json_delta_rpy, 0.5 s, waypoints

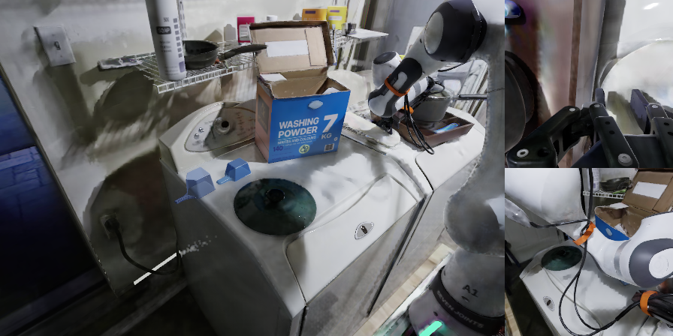R 479 -533 49, -7 -50 -86, 13 85 -51, 32. Camera 13 527 558, 66 -49 -57, -60 -80 1

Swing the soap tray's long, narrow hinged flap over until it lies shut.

{"arm": {"position": {"x": 4.0, "y": 2.9, "z": -15.7}, "rotation": {"roll": 0.7, "pitch": 0.4, "yaw": -0.4}, "grip": 0.37}}
